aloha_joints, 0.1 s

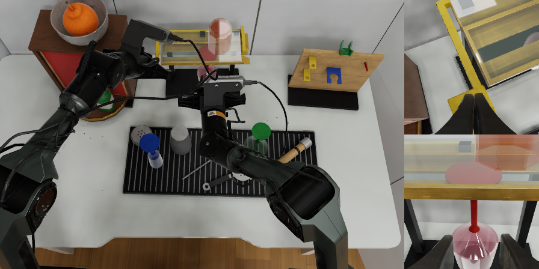R joints 40 119 -71 61 -42 -41, 495 -57 183, 95 5 -31, 5 -100 -1, 33. L joints -22 116 -103 2 42 -2, 509 92 248, 59 -25 -77, -39 -92 0, 0. Camera -2 -38 1001, 39 0 -92, 0 -100 0
[-0.378, 2.018, -1.789, 0.034, 0.740, -0.033, 0.00, 0.702, 2.084, -1.233, 1.069, -0.739, -0.724, 0.33]

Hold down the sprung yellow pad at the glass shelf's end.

[-0.378, 2.020, -1.765, 0.033, 0.713, -0.029, 0.00, 0.683, 2.115, -1.274, 1.060, -0.721, -0.730, 0.33]
